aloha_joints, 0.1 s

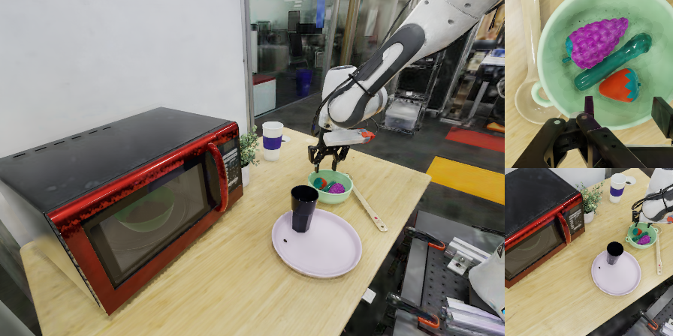R joints -26 16 7 -132 -5 149 29, 494 -173 84, -1 -1 -100, 72 70 -2, 60. Camera 273 581 554, 50 -69 -53, -81 -58 0
[-0.461, 0.278, 0.125, -2.312, -0.095, 2.602, 0.508, 0.69]

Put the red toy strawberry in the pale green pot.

[-0.485, 0.092, 0.152, -2.305, -0.022, 2.419, 0.451, 1.00]
